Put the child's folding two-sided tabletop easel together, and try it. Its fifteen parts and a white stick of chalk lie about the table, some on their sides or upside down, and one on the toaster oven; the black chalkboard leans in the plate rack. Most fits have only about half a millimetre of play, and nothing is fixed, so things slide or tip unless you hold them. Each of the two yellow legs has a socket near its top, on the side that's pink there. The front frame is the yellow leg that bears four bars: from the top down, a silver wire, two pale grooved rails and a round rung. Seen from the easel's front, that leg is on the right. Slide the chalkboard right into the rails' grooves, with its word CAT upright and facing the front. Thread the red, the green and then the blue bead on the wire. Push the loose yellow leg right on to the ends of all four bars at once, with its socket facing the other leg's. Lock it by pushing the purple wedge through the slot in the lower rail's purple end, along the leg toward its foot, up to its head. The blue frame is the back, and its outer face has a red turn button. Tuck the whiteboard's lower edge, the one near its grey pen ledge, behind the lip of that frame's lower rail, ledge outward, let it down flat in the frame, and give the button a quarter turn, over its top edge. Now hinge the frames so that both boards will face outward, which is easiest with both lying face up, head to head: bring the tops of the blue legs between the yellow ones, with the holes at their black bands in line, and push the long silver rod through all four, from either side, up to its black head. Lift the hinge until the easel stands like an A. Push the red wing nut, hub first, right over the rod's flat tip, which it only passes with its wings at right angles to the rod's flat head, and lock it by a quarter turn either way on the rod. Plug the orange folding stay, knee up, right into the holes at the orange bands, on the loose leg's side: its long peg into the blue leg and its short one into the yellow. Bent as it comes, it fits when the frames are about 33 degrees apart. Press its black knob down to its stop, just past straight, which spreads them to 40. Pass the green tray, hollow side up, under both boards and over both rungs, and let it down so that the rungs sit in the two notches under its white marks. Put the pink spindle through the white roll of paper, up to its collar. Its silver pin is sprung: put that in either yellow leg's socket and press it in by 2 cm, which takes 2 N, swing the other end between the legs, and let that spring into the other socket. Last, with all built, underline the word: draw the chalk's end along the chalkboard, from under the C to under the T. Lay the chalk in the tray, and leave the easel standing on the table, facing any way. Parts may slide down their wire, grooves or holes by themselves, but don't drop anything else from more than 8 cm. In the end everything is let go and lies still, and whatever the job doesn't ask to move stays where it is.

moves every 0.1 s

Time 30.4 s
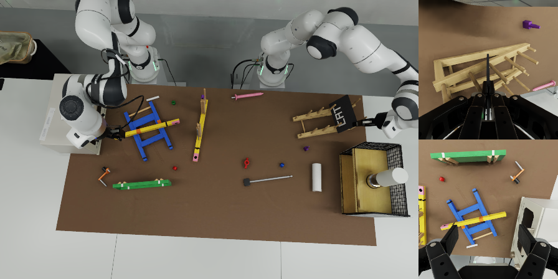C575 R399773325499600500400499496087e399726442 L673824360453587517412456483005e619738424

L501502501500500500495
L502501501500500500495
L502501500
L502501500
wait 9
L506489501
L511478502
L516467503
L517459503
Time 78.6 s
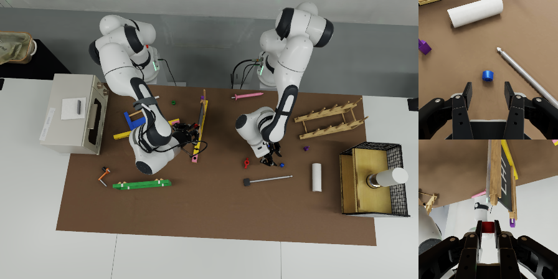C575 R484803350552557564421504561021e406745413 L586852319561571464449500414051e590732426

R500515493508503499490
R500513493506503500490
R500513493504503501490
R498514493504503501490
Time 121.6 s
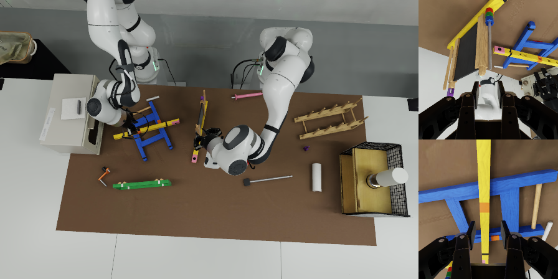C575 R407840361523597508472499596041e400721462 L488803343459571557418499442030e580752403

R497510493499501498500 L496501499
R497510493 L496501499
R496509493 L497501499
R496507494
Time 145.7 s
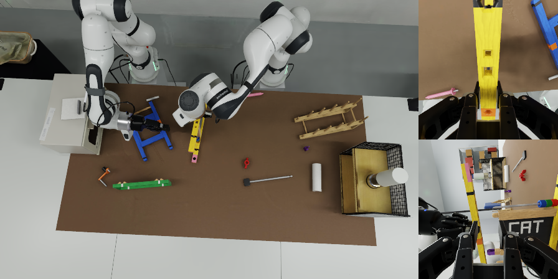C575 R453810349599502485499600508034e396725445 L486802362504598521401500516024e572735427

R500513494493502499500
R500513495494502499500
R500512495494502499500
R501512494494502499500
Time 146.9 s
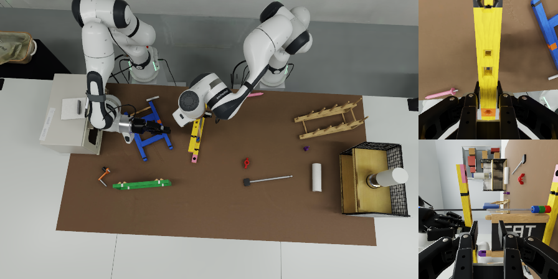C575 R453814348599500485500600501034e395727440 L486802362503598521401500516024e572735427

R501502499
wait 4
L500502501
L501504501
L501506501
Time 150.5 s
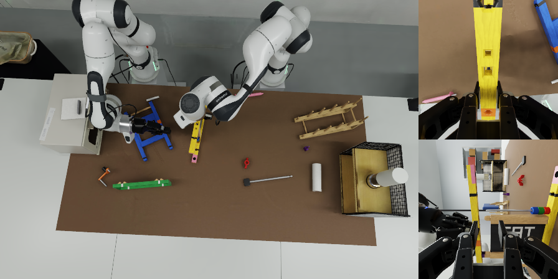C575 R453815348599500484500600500034e395727440 L486808362503598521401500516024e572735428

L499508500
L499508500
L499509500
L499510500
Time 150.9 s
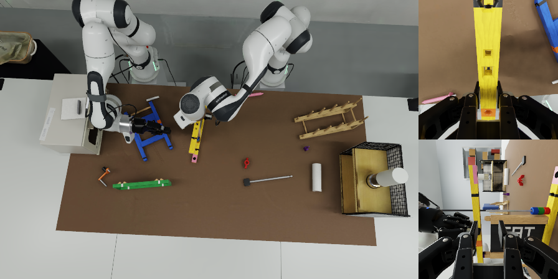C575 R453815348599500484500600500034e395727440 L486809362503598521401500516024e572735428

L499511500
L499512500
L499512500
L499512499
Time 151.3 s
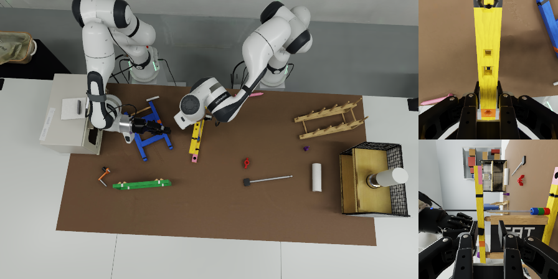C575 R453815348599500484500600500034e395727440 L486812362503598521401500516024e572735428

L498511498
L498511498
L498511498
L498508498
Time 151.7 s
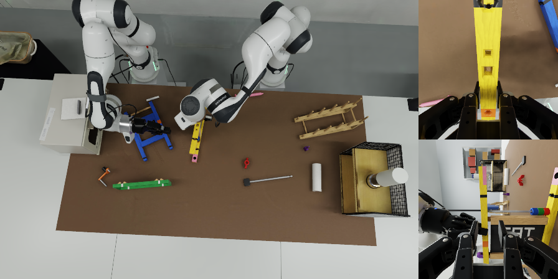C575 R453815348599500484500600500034e395727440 L487814363503598521401500516024e572735428

L498506498
L498503497
L498502497
L498502497
L498502497
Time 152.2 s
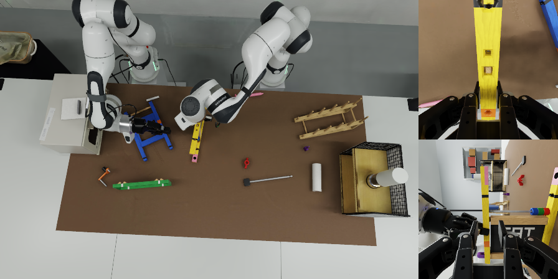C575 R453815348599500484500600500034e395727440 L487816363503598521401500516024e572735427

L498501497
L498500497
L498500497
L498500498
L498500498
L498500498
L499500498
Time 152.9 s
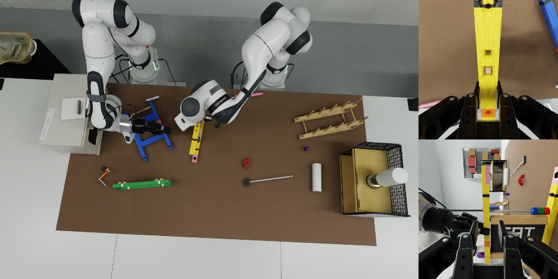C575 R453815348599500484500600500034e395727440 L486816362503598521401500516024e572735427

hold
hold
hold
L500503500501501499490
L500506500502501499490
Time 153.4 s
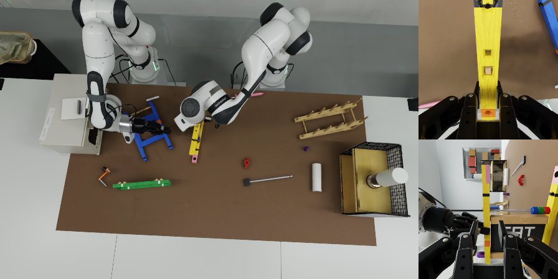C575 R453815348599500484500600500034e395727440 L486816362503598522401499516024e572735427

L500506501
L501506501
L502505501
L502505501
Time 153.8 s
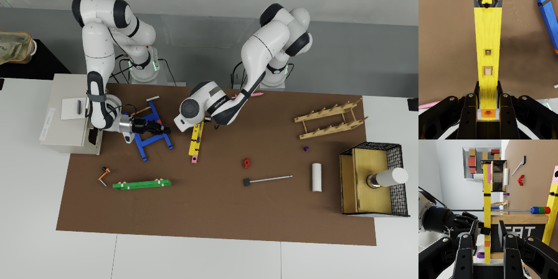C575 R453815348599500484500600500034e395727440 L485816362503597522401499516024e572736426

L503505501
L502505501
L502505501
L501505501
L501505501
L501505501
L501505501
L501505501
L501505501
L501505501
L501503501
L500501501
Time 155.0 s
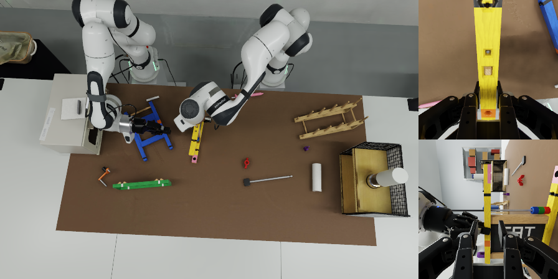C575 R453815348599500484500600500034e395727440 L486816362503597522401500516024e572736426

L500501501501500499514
L500501501501500499512
L501501501501500499512
L501501502501500500506
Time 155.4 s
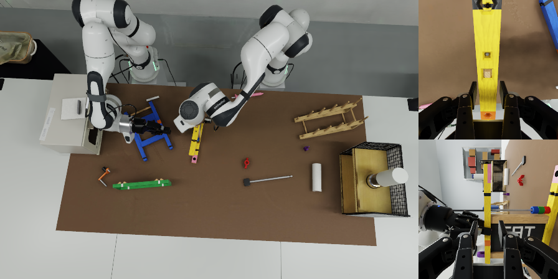C575 R453815348599500484500600500034e395727440 L486817361504597523401500517037e571737425

L500498503
L500495503
L500494503
L501495503
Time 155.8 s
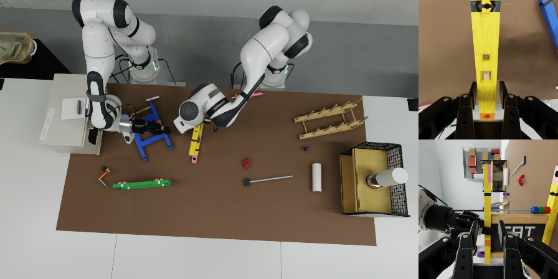C575 R453815348599500484500600500034e395727440 L485817361504597523401500517036e571737424

L502496504
L502497504
L502497505
L502498505
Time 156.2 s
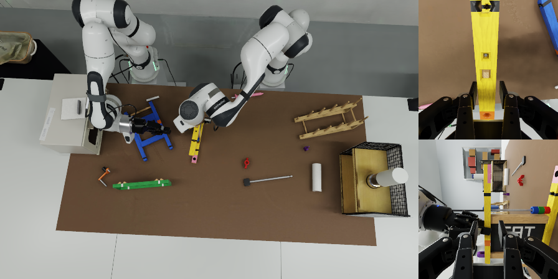C575 R453815348599500484500600500034e395727440 L485816361504597522401500517036e571737425

L502499504
L502501503
L501502503
L502502502
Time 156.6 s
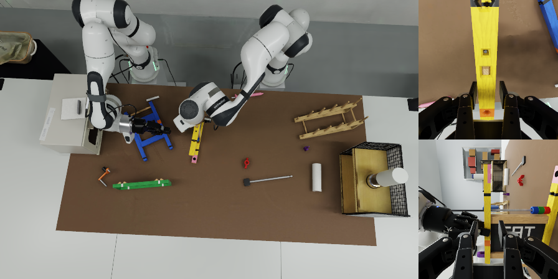C575 R453815347599500484500600500034e395727440 L485816362504597523401500517036e571736425

L502501501
hold
hold
hold
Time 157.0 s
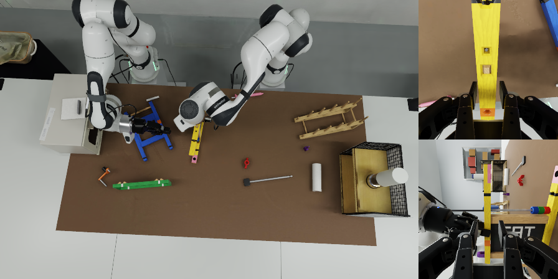C575 R453815347599500484500600500034e395727440 L486816362504597523401500517036e571736425

hold
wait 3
L498501499
R512500499500502500500 L498489496
R525500497 L497477493
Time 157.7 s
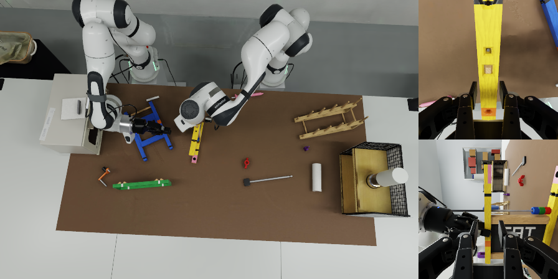C575 R453815347599500484500600500034e395727440 L486816362504597523401500517036e572736425

R538501496500504500500 L497467491
R547502497500505501500 L497462491
R542503499500504501500 L497467492
R535503501500504501500 L506468492503502498507
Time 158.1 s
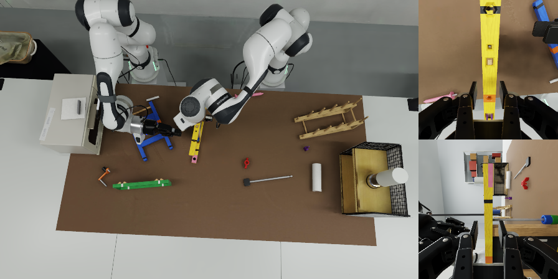C575 R467814345598499481501600501034e399727439 L487806360503597522401499516036e572736425

R527502501499504501500 L516468491505504496507
R518502502499504501500 L516474490505504496507
R510502503499503502500 L524482486505506496500
R504502504498502502500 L532490484507508495500
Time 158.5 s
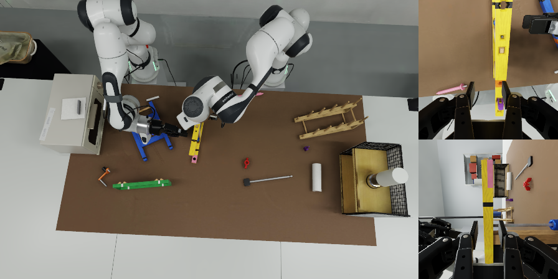C575 R473814344598499479501600502034e401727440 L493797359507596527402501521043e572736425

R501502504498502502500 L540495483508509494500
R500501505498502502500 L531498484506507495500
R500501505498502502500 L532502483505507495500
R500501505 L535505484506509494500
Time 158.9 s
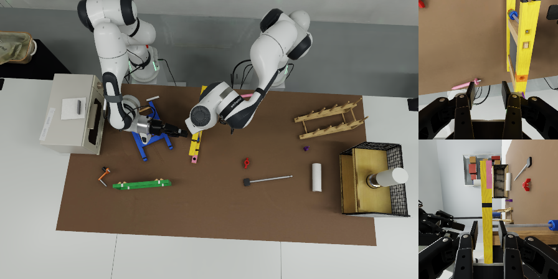C575 R473815344598500478501600502034e401727440 L504796357512594532404503529043e573738422

R500500505 L542507483507510492500
R500500505 L532505485505508494500
R499499503 L533507484505508494500
R499499502 L536509484506508494500
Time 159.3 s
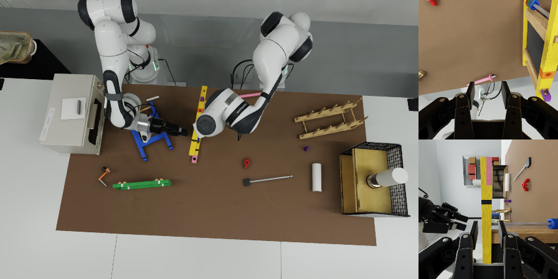C575 R473815345597501477500600500034e401726441 L514798354519591536407505536043e574739420

L543511483507510493500
L533509485505507494500
L534510485505507494500
L537510485506509493500
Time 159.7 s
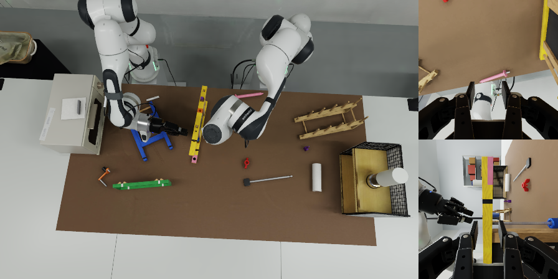C575 R473815345597501477499600500034e401726442 L525800352525588540410506543043e575740418

L543512484507510492500
L533510486505508493500
L535511486505508494500
L538511486506509493500
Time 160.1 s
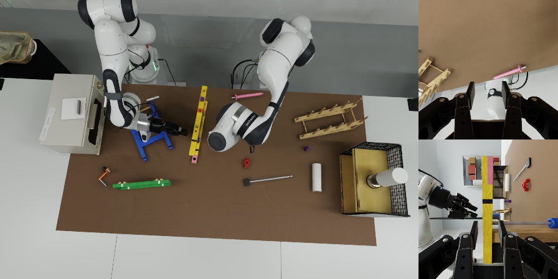C575 R473815345597501477499600500034e401726442 L537804348533584543415507552043e577741416

L545512485507510492500
L535510488506507493500
L536510487506507493500
L539511486506509493500
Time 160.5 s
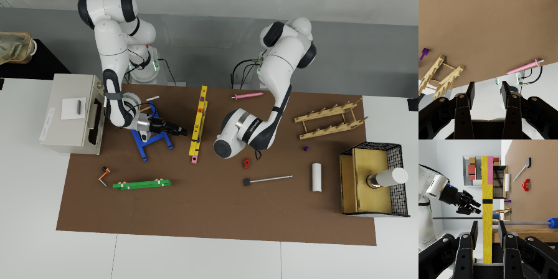C575 R473815345597501477499600500034e401726442 L548806346540580545420507559043e578742414

L545511485507510492500
L535509488505508493500
L536509488506508493500
L539509487506509493500
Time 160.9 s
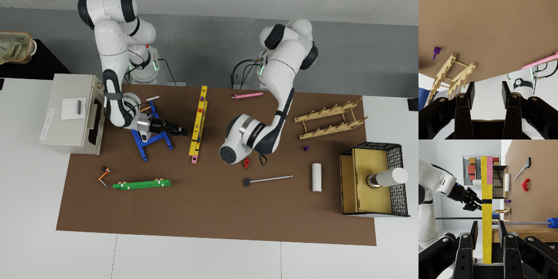C575 R473815345597501477499600500034e401726442 L558809343546576546424507565043e579743412

L545510485507510492500
L535509487506508493500
L536510487506508493500
L538512486506509493500
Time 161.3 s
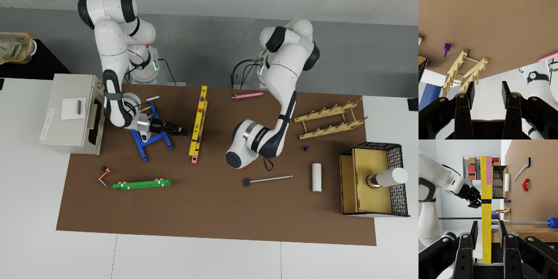C575 R473815345597501477499600500034e401726442 L570812340554570546431506572043e581744411

L543513484506510492500
L533511486505508493500
L533516485504508494500
L535520483504509494500
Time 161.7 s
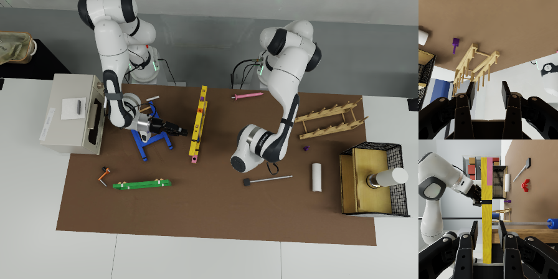C575 R473815345597501477499600500034e401726442 L581815338561564547436504577043e583745410

L540524482504510494500
L531519485503508495500
L531523487503508495500
L531526487503508495500
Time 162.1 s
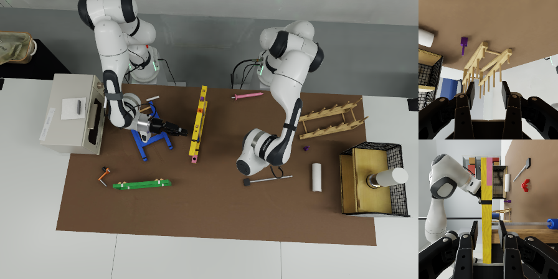C575 R473815345597501477499600500034e401726442 L591821336566560546441503581043e585746408

L535530486504509494500
L527525488503507495500
L526528489502507496500
L526531489502507496500
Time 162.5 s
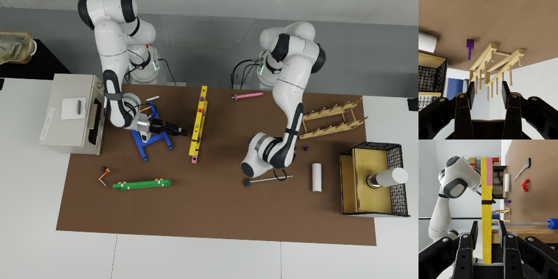C575 R473815345597501477499600500034e401726442 L599827335569557545445501583043e587747407

L529535489502508495500
L523528490502507496500
L522532491502506496500
L520533491501506497500
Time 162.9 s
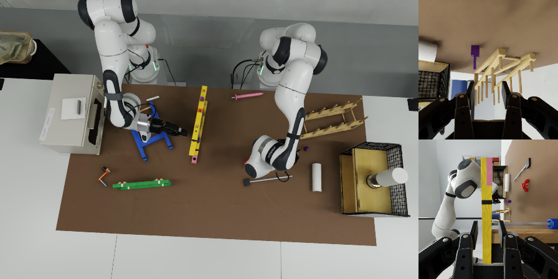C575 R473815345597501477499600500034e401726442 L607837335572554544448500586043e589748405

L520533490501506497500
L518531491501506497500
L513522490500505497500
L510519490499505497500
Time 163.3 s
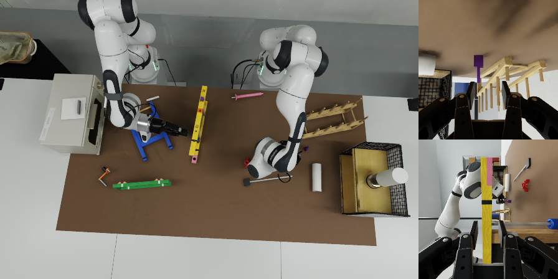C575 R473815345597501477499600500034e401726442 L612845335574552543450498587043e590750404

L508516490499504497500
L508516490499504497500
L507516490499504497500
L507515490499504497500
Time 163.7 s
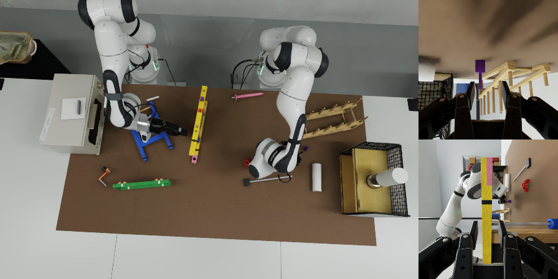C575 R473815345597501477499600500034e401726442 L614849335575551543451497587043e591751403

L506514490498503498500
L506514490498503498500
L506513490498503497500
L505512490498503497500
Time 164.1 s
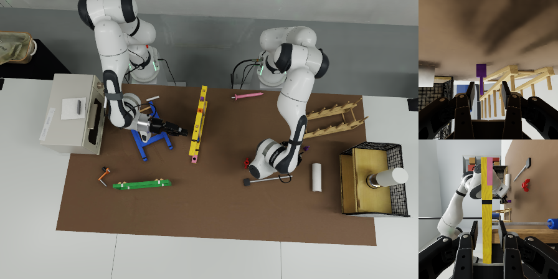C575 R473815345597501477500600500034e401726442 L615851336575551543452497588043e591752402

L503510489498503497500
L502508489498503497500
L502506489497503497500
L501505489497503498500
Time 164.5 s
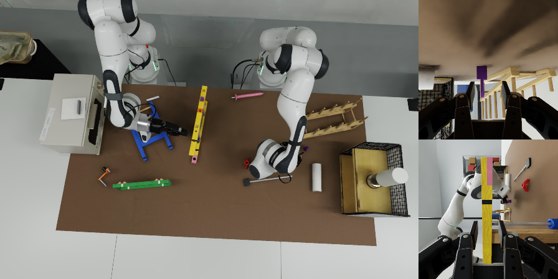C575 R473815345597500477500600500034e401726442 L616852336575550543452497588043e591753402

L501505489497503498500
L501505490497502498500
L500505492498502498500
L499504495
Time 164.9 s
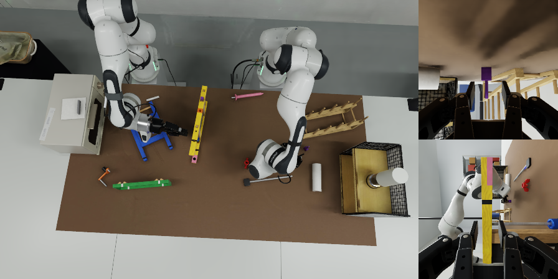C575 R473815345597500477500600500034e401726442 L616853334577550540454499589043e591753401

L498503496
L498501497
L498499498
L498498498
